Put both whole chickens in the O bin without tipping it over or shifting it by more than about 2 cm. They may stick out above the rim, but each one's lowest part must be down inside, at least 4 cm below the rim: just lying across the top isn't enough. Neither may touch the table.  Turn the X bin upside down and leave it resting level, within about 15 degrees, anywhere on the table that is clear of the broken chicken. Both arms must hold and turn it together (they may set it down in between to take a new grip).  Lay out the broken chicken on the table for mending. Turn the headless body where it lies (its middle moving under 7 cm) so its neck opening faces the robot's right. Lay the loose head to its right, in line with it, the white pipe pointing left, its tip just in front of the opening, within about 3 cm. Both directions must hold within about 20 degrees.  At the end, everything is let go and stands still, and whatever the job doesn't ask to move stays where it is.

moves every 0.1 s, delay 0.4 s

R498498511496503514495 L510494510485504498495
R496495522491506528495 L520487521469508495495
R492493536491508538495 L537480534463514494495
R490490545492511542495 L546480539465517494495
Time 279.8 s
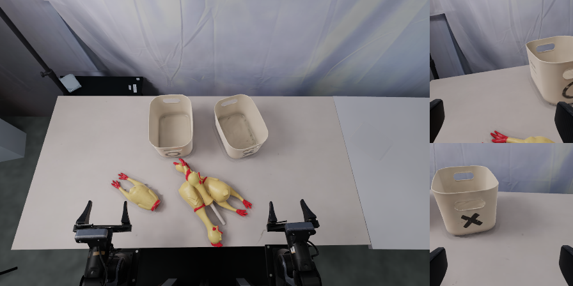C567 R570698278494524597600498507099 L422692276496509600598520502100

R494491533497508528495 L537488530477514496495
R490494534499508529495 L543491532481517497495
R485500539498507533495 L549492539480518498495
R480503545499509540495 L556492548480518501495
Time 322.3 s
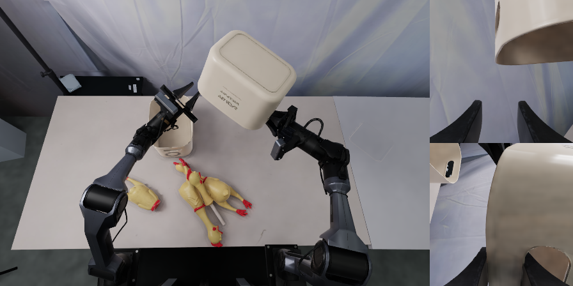C567 R545653338430517569495402520023 L491659363572475565569527433031

R499485497503500502490 L499527496497501509500
R498486497503500503490 L503525499498501508500
R498486497502500503490 L503524499499501507500
R499486497502500502490 L504523499499501507500
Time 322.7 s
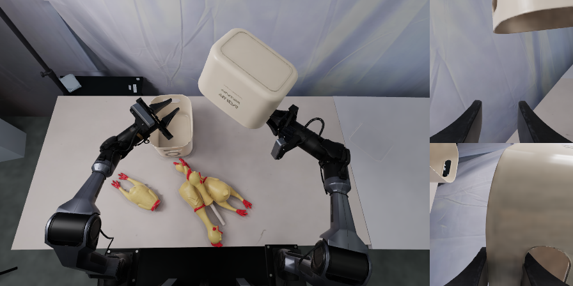C567 R546652338430516569496402519023 L475662350575496566564530429031

R499487497502500502490 L504523499499502508500
R499487497503500502490 L504522499499502507500
R499487497503500502490 L504522499499501507500
R499487497503500501490 L504521499500501507500
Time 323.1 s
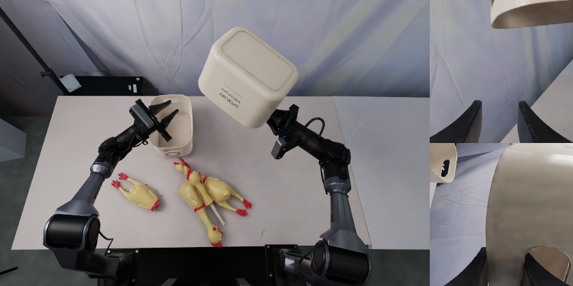C567 R546652338430516570497402519023 L474663350575497566564529429031

R498487497503500501490 L504521500500501507500
R498487497503500502490 L504521500500501507500
R499487497503500502490 L504521500500501507500
R499487497503500501490 L503521500500501507500
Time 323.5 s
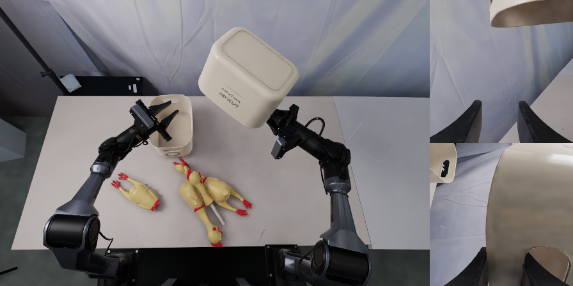C567 R546652338430516570497402519023 L474663349575498566564529429031

R498487497503500501490 L503521500500501507500
R498487497503500501490 L503519500499501506500
R499488497503500501490 L503519500499501506500
R499488497 L503519500499501506500
R499487497503500501490 L502519500499501506500
R499487497503500501490 L502518501499501506500
R498487497503500501490 L502518501499501505500
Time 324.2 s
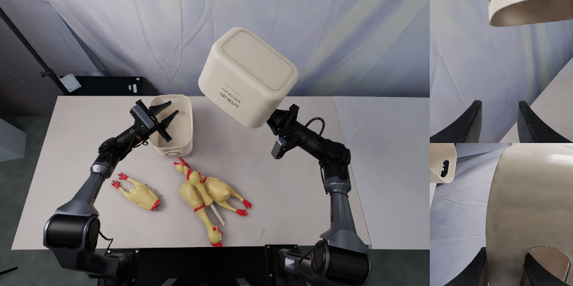C567 R546651338430516570497402519023 L474663349575498566563530429031

R499488497503500501490 L503518500499501505500
R499488497503500501490 L503518500499501505500
R499487497503500501490 L503518501499501505500
R498487497503500501490 L502518501499501505500
R501515500500505498490 L506536493500488516540
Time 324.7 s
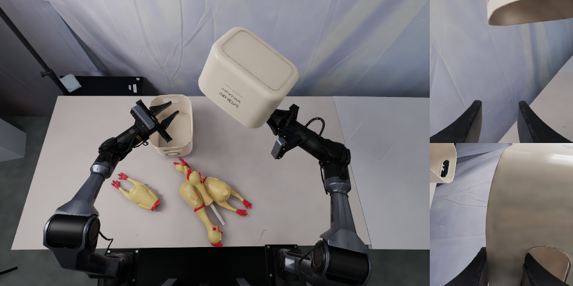C567 R546651338430516570497402519023 L475664349575499566563531429031

R503542503497510494490 L510554485502476526540
R504563506495514491490 L503573472496473537538
R505570507495516489490 L493582463488475540518
R505570507495516489490 L484579454480484539506
R505570507495516489490 L482573447475492538500
R506572507494516489490 L483557447477505540500
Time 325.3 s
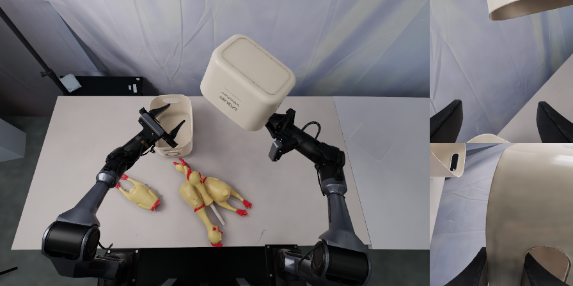C567 R547662339435521573494403523023 L476672346563509577568540439072

R506572507495516489490 L485545448480516543500
R505571507495515490490 L478532453482523544500
R505569508496514490490 L471523456481528545500
R503552507499510493490 L462518456479529541500
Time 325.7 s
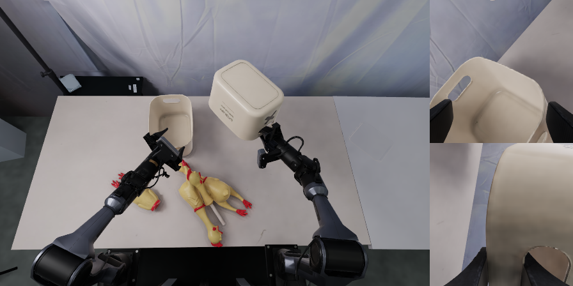C567 R549689341454537581485407533023 L471694331537546581561554442084

R501535506503506496490 L453518455478529539500
R498519507506503499490 L450524449475530534500
R496513509509500500490 L452529444473532531500
R495513507504498500505 L456531438470534526500
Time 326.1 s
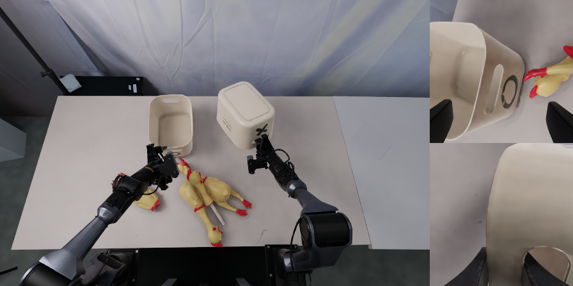C567 R552718342475552581479415548023 L464702315526576560520556420084

R494517503499497499500 L458532434469536522500
R494519499495496498514 L471524452477526515500
R494521498493495497508 L483515472486516508500
R497513489495495498500 L491508488494507504500
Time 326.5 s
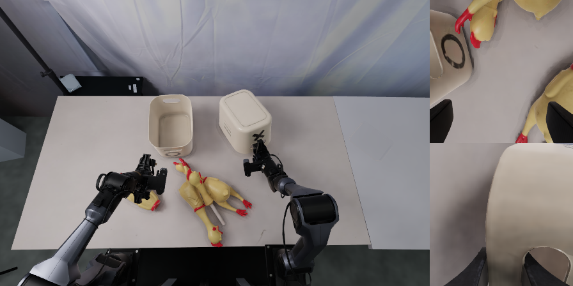C567 R552730343480553582478416549023 L450707299511594531478533408084

R500503483499496499500 L493507493496505504500
R504487474 L494507494497504504500
R506474467 L494507494497504503500
R502464463498503505514 L494507494497504503500
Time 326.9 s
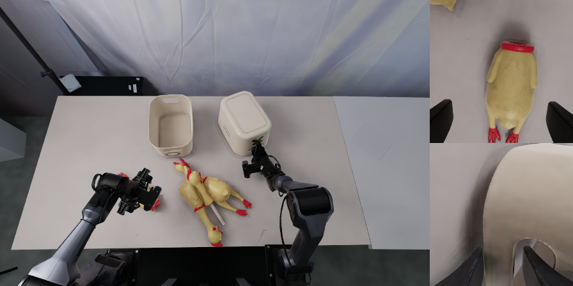C567 R552737342479559578474420554033 L443711287504599510454511412084

R498459461495509510514 L494507495497504504500
R483475463485519520507 L495507495497504504500
R470492465477526528500 L495507495497504503500
R449498464468526530500 L494507496497504503500
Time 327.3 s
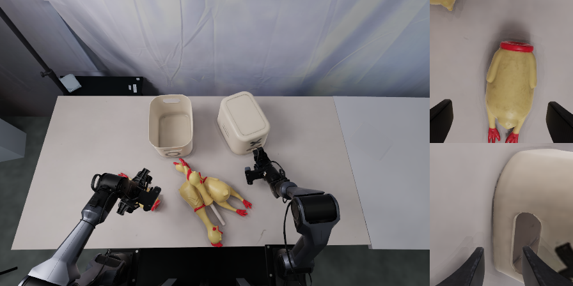C567 R554734334479560577474420555035 L442711287505599510454511412084

R441494467466523527500 L494507496497504504500
R450490476474514519500 L494507495497504504500
R450485473473516520500 L495507495497504503500
R445481469469521523500 L494507495497504503500
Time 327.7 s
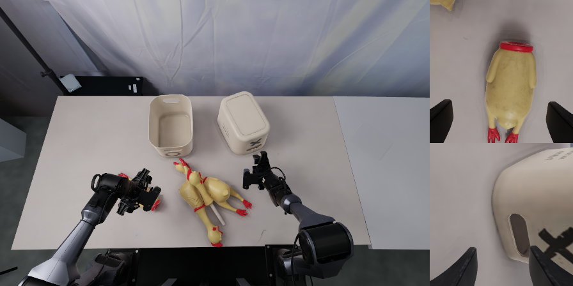C567 R549727322482570569503430571045 L442711287505599510454511412084

R439474462463527525500 L494507495497504504500
R437471456459529525500 L494507495497504504500
R436469453456526525500 L495507496497504503500
R435469452454523525500 L494506496497504503500
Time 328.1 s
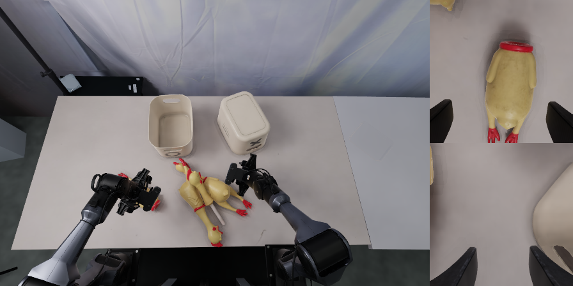C567 R531725313476585547534462586045 L442711287505599510454511412084

R456481466468514517500 L494507495497504504500
R478491481483506508500 L495507495497504504500
R493498493495501502500 L495507495497504504500
R498500497 L494506496497504503500
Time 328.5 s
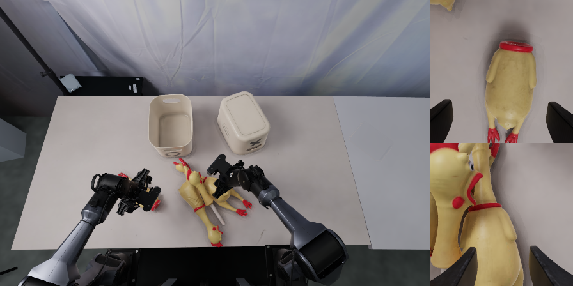C567 R510715300461591515564514576045 L442711286505599510454511412084

L494507496497504503500
L494507496497504504500
L495506495497504504500
L495507495497504504500
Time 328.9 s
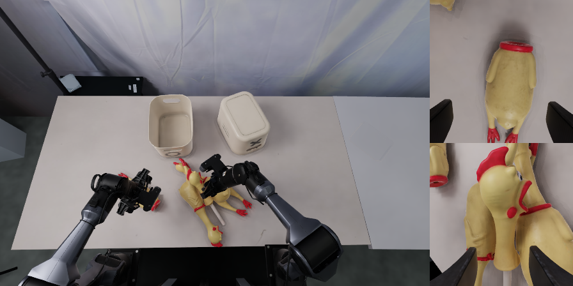C567 R503711294453588500567536564045 L442711286505599510454511412084

L494507496497504504500
L494507496497504504500
L494506496497504504500
L494507496497504504500
L494507496497504504500
L494506496497504504500
L494507496497504504500
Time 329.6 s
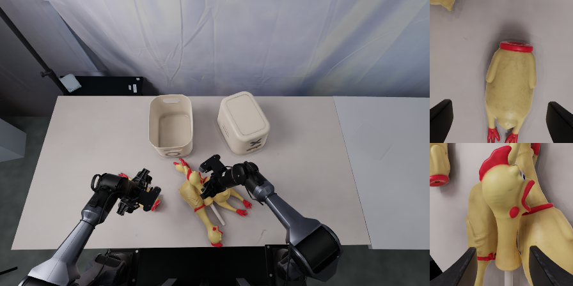C567 R502711293453588500567536565045 L442711286505599510454511412084

L494507496497504504500
L494506496497504504500
L494507496497504504500
L494507496497504504500
L494506496497504504500
L494506496497504503500
L494507496497504504500
L494507496497504504500
L494507495497504503500
L494506496497504504500
R491519503500501499500 L494529495493505505500
R482538505500501498500 L493551493490506507500
R477543506 L492565492488507507500
R477540504501500499500 L492567493489508507500
R482528503 L494555494492508506500
R488521503 L495546494495507504500
R494512502 L496533494497507504500
R497507502 L496525494497507503500
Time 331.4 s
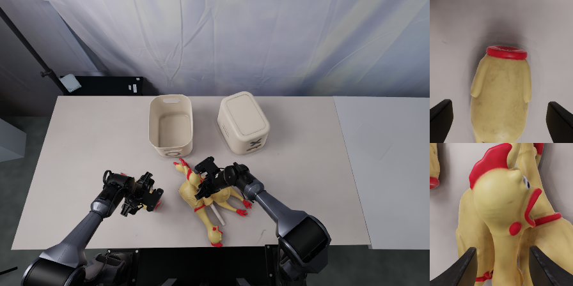C567 R497721294455589500568534565045 L441724285502600501454502411084

R498504501500500500460 L496517493497507503460
R499504501500500500460 L495512492496507503460
R499504501500500500470 L495510492496506503460
R499504501500500500478 L495510491496506503460
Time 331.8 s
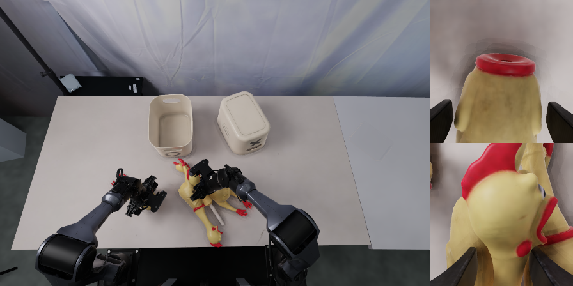C567 R493726294455589501568534565045 L441736285500600499453499412084

R499503500500500500478 L495510491496506503460
R499503500500500500478 L495510491495506503460
R502480501500502500490 L497503496495497503490
R505458502500504500490 L500496502496487504490
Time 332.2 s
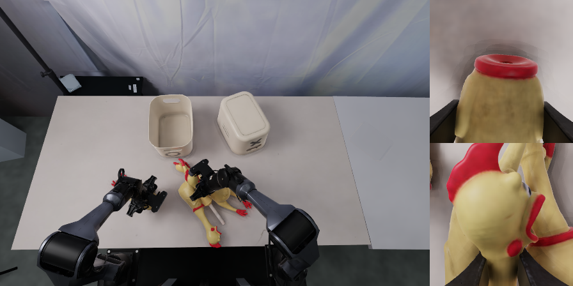C567 R493727294455589501568534565023 L441738285500600499453499412068

R518452508497518502490 L501497507496479503490
R531455514494530504490 L501500508496476504490
R540470519491540505490 L499510507495476504490
R544481518490544506490 L498517507495475504490
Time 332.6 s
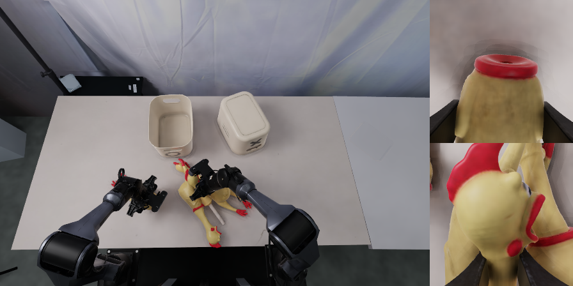C567 R493725295455589502569534565023 L442737286500600499456500410068

R543489515489545506490 L497516502496485504490
R541492516490546507490 L496511499497495503490
R539495516491546508490 L496508497497502503517
R538497516492547509490 L495508497497505503517
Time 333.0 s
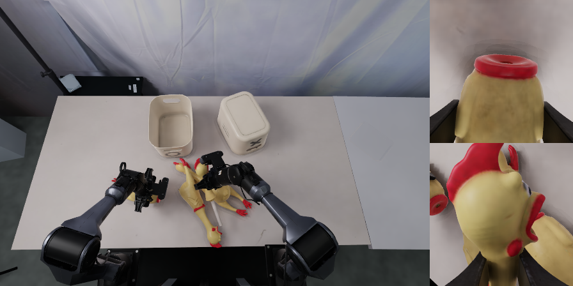C567 R501712299453588510584540537023 L443736291500600499487499401068

R538501516493546509490 L495508497497505503513
R538504516493546509490 L495508496497505503500
R539509515494546510490 L496485497498505503500
R541512514494546510490 L496462497498505503500
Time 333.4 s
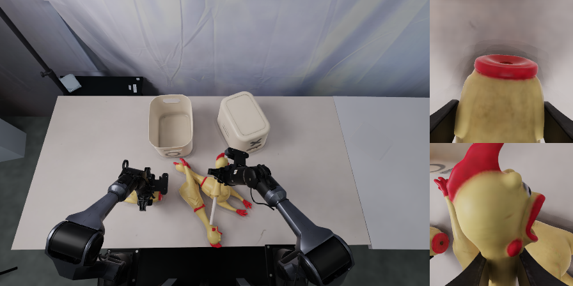C567 R514710303456587523587547485023 L444737292500600498500498400077

R543518513494546510490 L509460495509508499490
R545522513495546509490 L520470491520511496490
R549527510495546509490 L530495483531513490495
R552533507495546509490 L535512480537514486500
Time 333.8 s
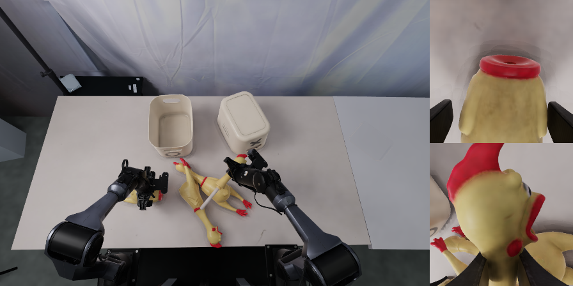C567 R526713307464586535562550440023 L444734293501600499500499400084

R549540503495541508490 L530518482538510481500
R545544500496537507490 L524515487538507477500
R528542500498523505490 L525501495535517482500
R513539501500511503490 L531487498532529488500
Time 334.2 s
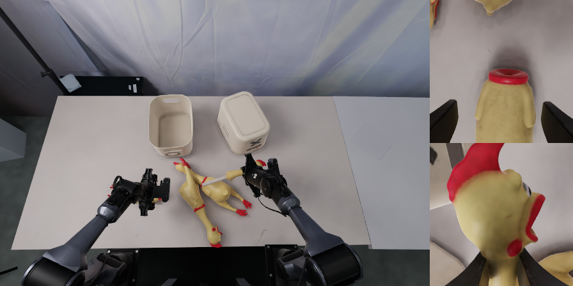C567 R540720311477586545518549415023 L452725289510597523495524403075

R504528502501503501490 L540479495528541494500
R502519502 L544481489524546498500
R501510501500500501528 L541486482518548501500
R501506499500500501528 L536490479515548503500
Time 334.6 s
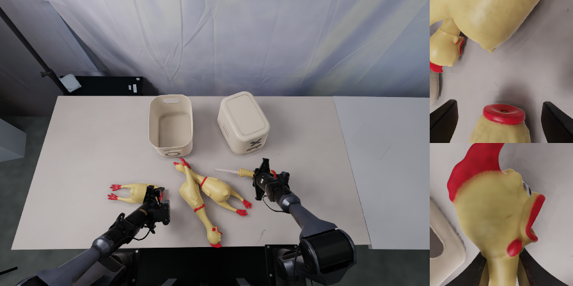C567 R552734311489588547482544412022 L459728286533574558497562422075

R501504498499499501521 L523494479510549505500
R501503497 L510500477507550507500
R505483486500497499540 L502506480503536507500
R508462475501496497540 L500509482500521505500
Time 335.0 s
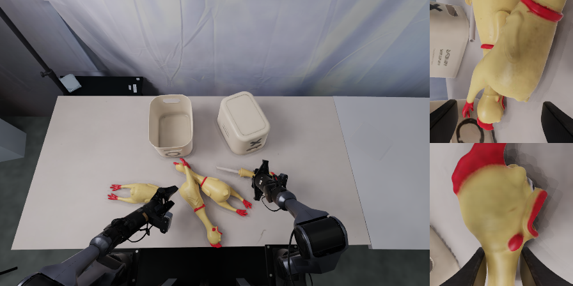C567 R553740312489587548480545413037 L472719286563555554471582451075

R503464474505483490535 L500510487498509503500
R496477479509472484516 L500510491497505502500
R488489484514464481506 L500509492497504502500
R481492489519460481500 L500509492498504502500
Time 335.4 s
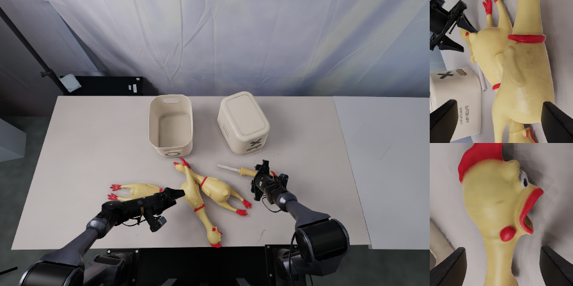C567 R553736311489586549481547414074 L476716283579554529451584477075

R476490493524460482500 L500509492498504502500
R473488495528461483500 L500509493498505502500
R475487496529463483500 L500509493498505502500
R477487496528463483500 L500509493498504502500
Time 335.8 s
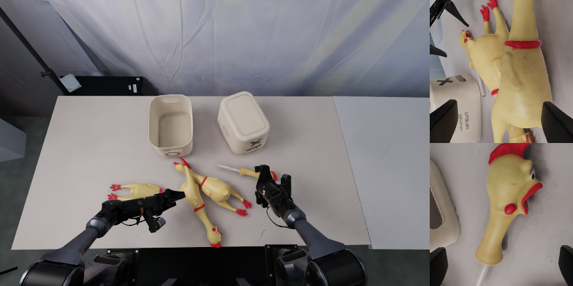C567 R552728304486583555514556418099 L476716282580554526450584478075

R476488493527462482500 L501509492498504501500
R474490490526461481500 L500509492498504501500
R474494486525461481500 L500509492498504502500
R474496483524461481500 L500509492498504502500
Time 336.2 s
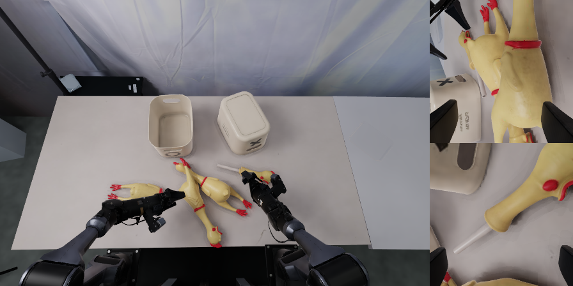C567 R544726302472569567555569452099 L476716283580554526450584478075

R475498481524461481500 L500510492498504502500
R476500479524461480500 L500510492498504502500
R481505478524461480500 L500509492498504502500
R486509478524462479500 L500510492498504502500
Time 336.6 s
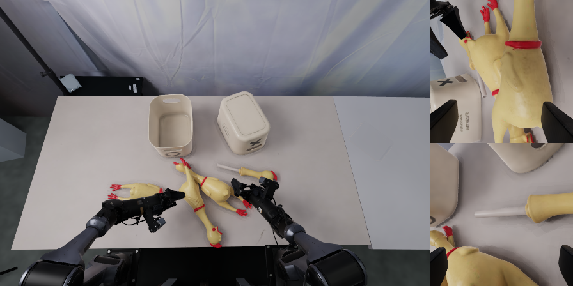C567 R535722299454556569578562502099 L476716283580554526450584478075

R491512479523463479500 L500510492498504502500
R495514480523464479500 L500509492498504502500
R500516481523464480500 L500510492498504502500
R503516483524464481500 L500510492498504502500
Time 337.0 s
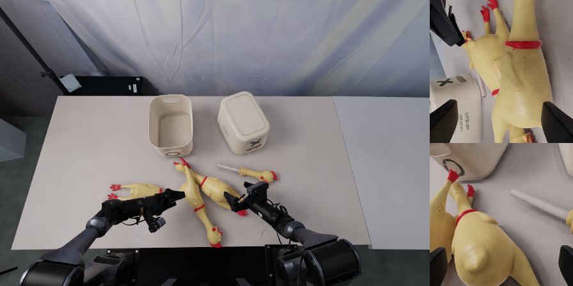C567 R528723293437551559578537551099 L476716283580554526450584478075

R501510490517475488500 L500509492498504502500
R500503495510486494500 L500509492498504502500
R499499499503495499500 L500510492498504502500
R500498501 L500510492498504502500
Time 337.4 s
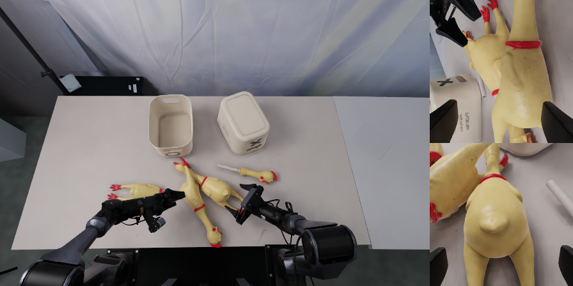C567 R528728287428554544555504584099 L476716283580554526450584478075

R500499501 L500510492498504502500
L500510492498504502500
R500499502 L500509492498504502500
R500499502 L500508493499504501500
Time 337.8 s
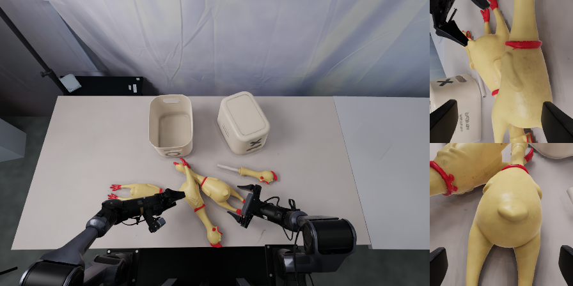C567 R528730285426555538539490592099 L476716283580554526450584478075

L500506494499503501500
L500504495
L500504496
L500504495
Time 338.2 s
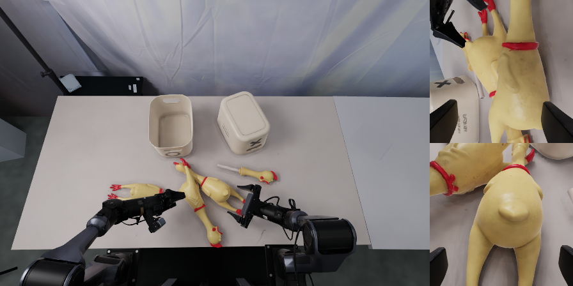C567 R528730285426555537538490592099 L476717282580555525450583478075

L500504496
L500504496
L500504496
L500504496
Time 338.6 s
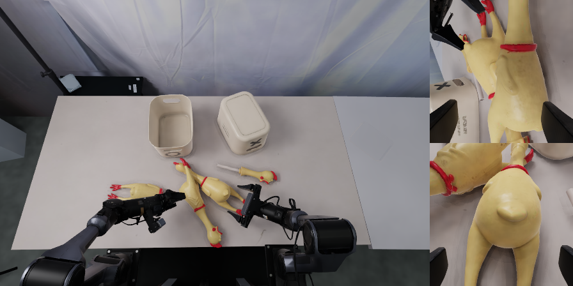C567 R528730285426555538539490592099 L476717282580555524449583478075

L500504496
L500504496
L500504496
L500503496
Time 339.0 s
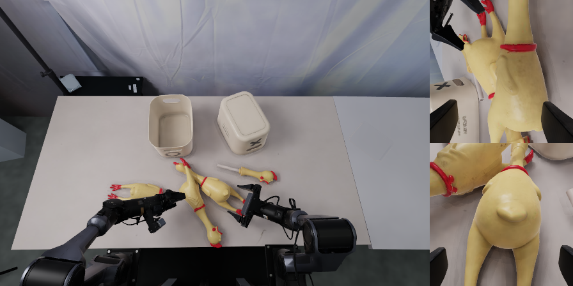C567 R528729285425555537539490592099 L476717282580555524449583478075

L500502496
L500501497
hold
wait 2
R485506510496502503500 L511512498495501505500
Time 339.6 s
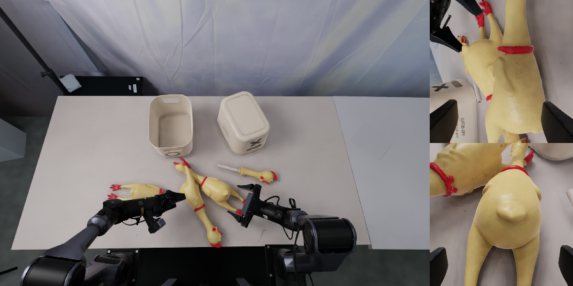C567 R528729285425555537539490592099 L476718281580556523449583478075

R470512520491503506500 L521523497490502511500
R466514523492504505500 L527531499487501515500
R470514521494504504500 L528533503486499517500
R477512515497503502500 L527533504489499515500
R483510511 L526532505492499512500
R490506506 L521526506497499507500
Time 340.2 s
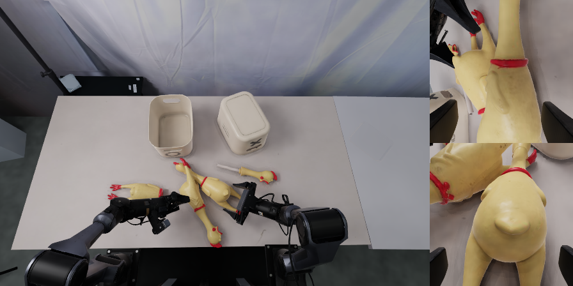C567 R522732288424555534539497592099 L481722279577562516443578474075

R495502503 L518520507499498503500
R498500502501501500460 L511510507501497501460
R499500501501501500460 L506504507502498501460
R499500501501500499460 L499505505501498502460
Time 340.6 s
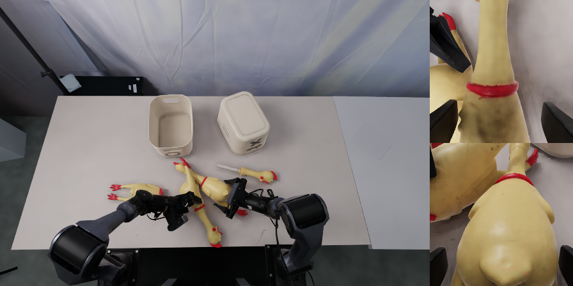C567 R514737292423555534541502591099 L490733278567574505432564465075

R499499500501500499460 L496507504500498503460
R499499500501500500460 L496507503500498503460
R500499501501500500460 L497506503500498503460
L496507503500498503460
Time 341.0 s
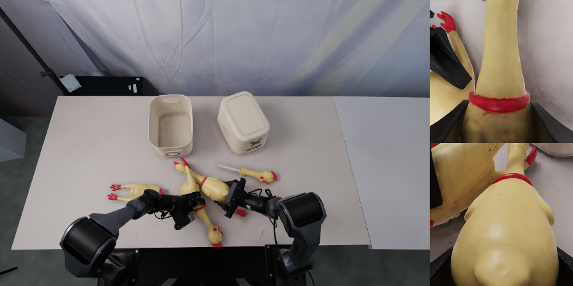C567 R514737293423554534542502591078 L494735279568573505432565465051

R499493500 L498505500500497503490
R499487501 L499503496500498503490
R500488501 L503503482500498503490
R499491500 L507503469500498502490
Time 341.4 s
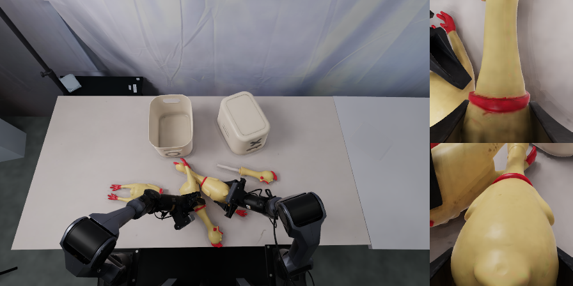C567 R514737293423554534542502591078 L494735279568574505432565466049

R499494501 L511502458
R500495502 L513502450
R502495504 L514495446497502500490
R503495507501504500490 L514489445497502500490
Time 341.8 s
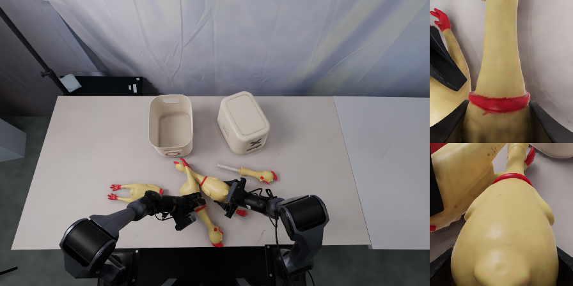C567 R514735293423555534542503591078 L495735279566575508431564466049

R504495509500505500490 L513473458495496496490
R505495509500506500490 L514458474493490492490
R503500507501504500490 L514452497490479486490
R501504506502502500490 L513455511488473482490
